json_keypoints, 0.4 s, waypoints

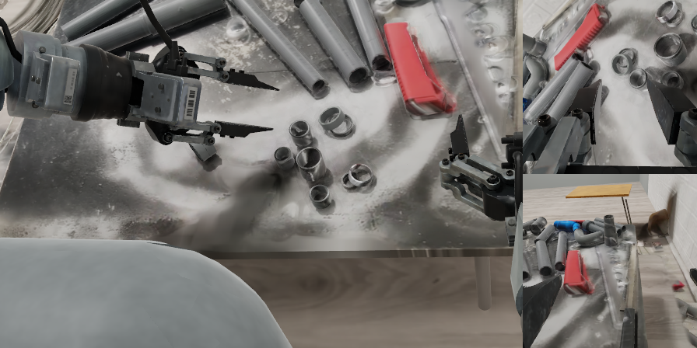R 416 -213 116, 95 14 -29, 14 -99 -3, 101. L 464 30 64, 28 -72 -63, -80 18 -57, 38. Camera -3 -199 699, 50 29 -82, 15 -96 -25
{"right": {"points": [302.8, -229.8, 150.8, 408.1, -152.8, 118.0, 424.8, -273.0, 114.5]}, "left": {"points": [429.9, 117.4, 139.2, 440.5, 35.7, 47.3, 486.8, 25.2, 80.2]}}

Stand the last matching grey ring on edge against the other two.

{"left": {"points": [457.0, 93.7, 134.3, 453.4, -4.8, 59.8, 510.5, 7.5, 63.8]}}
